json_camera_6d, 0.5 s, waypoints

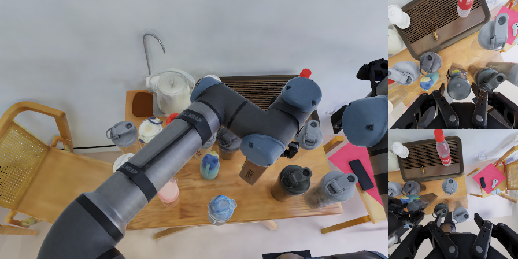R 413 6 707, -1 46 89, 100 6 -3, 88. L 213 67 814, -1 45 89, 92 36 -17, 76. Camera 997, 0 -45 -89
{"right": {"position": [0.413, 0.006, 0.707], "rotation": [0.067, -0.888, 0.454, 0.998, 0.062, -0.026], "gripper": 0.088}, "left": {"position": [0.213, 0.067, 0.814], "rotation": [0.396, -0.818, 0.418, 0.918, 0.357, -0.171], "gripper": 0.076}}

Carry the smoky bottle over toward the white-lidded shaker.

{"right": {"position": [0.413, 0.007, 0.708], "rotation": [0.067, -0.889, 0.453, 0.998, 0.063, -0.025], "gripper": 0.088}, "left": {"position": [0.214, 0.069, 0.817], "rotation": [0.396, -0.819, 0.415, 0.918, 0.355, -0.176], "gripper": 0.021}}
